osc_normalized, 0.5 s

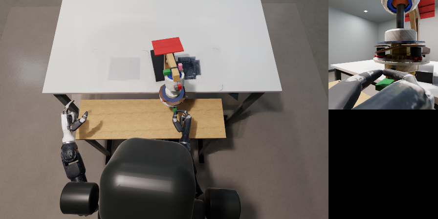R 411 -81 88, 69 68 25, 70 -71 -1, 0, tips -2 99 164, 6 127 168, -6 102 117, -26 105 118, -44 107 116. L 384 369 143, 78 -59 22, 57 81 15, 74, tips -6 61 181, -5 152 188, 9 98 122, 27 101 123, 45 104 119. Camera 12 -37 1085, 37 1 -93, 4 -100 0

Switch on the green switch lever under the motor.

[0.019, 0.035, 0.010, 0.003, 0.000, -0.003, 1.00, 0.000, 0.000, 0.000, 0.000, 0.000, 0.000, 0.000, 0.000, 0.000, 0.000, 0.000, 0.000, 0.000, 0.000, 0.000, -0.001, -0.002, 0.003, -0.006, -0.004, -0.003, -0.74, 0.000, 0.000, 0.000, 0.000, 0.000, 0.000, 0.000, 0.000, 0.000, 0.000, 0.000, 0.000, 0.000, 0.000, 0.000]
